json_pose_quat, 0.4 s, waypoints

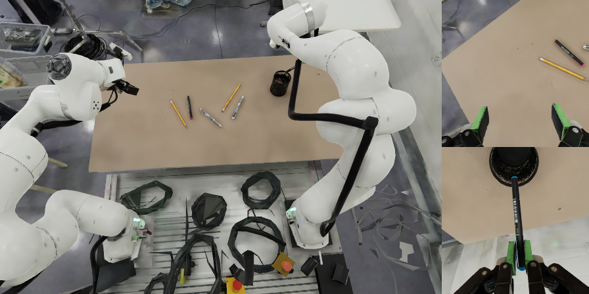R 578 -410 227, -10 -35 -93, 97 -26 0, 10. L 469 304 261, 48 -17 -86, -54 -83 -13, 80. Camera -164 -13 1057, 40 -3 -92, -7 -100 0
{"right": {"position": [0.578, -0.410, 0.227], "rotation": [0.111, 0.780, 0.599, -0.146], "gripper": 0.010}, "left": {"position": [0.469, 0.304, 0.261], "rotation": [0.010, 0.920, -0.290, 0.265], "gripper": 0.080}}

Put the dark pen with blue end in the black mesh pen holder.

{"right": {"position": [0.588, -0.373, 0.178], "rotation": [0.182, 0.757, 0.579, -0.241], "gripper": 0.000}}
